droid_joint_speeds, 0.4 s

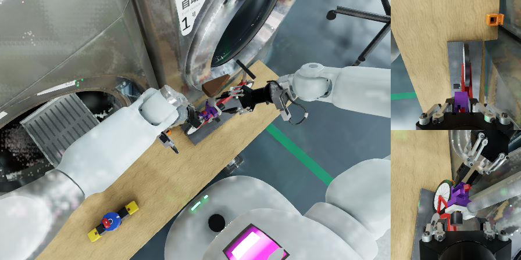R joints -3 -12 -57 120 16 12 -20, 399 -286 418, 56 52 -64, 77 -5 63, 56. L joints -45 -85 92 -89 92 -32 -23, 413 -200 411, -4 -47 -88, 100 -7 -1, 25. Camera 203 13 1180, 23 -20 -95, -66 -75 0

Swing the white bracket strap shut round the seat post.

[-0.34, -0.04, -0.27, 0.06, -0.80, 0.09, 1.27, 0.43, 0.00, 0.00, 0.00, 0.00, 0.00, 0.00, 0.00, 0.90]
